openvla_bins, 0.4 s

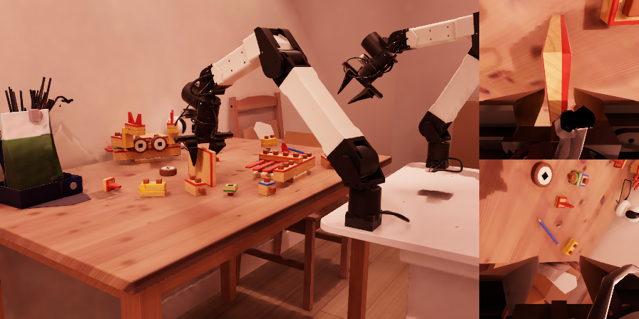R 350 -209 1532, -62 63 47, -76 -63 -15, 47. L -108 5 1301, -16 86 49, -88 10 -46, 40. Camera 334, 0 -98 -21

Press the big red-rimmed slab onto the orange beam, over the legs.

128 128 128 128 128 128 138 127 130 128 129 128 129 0
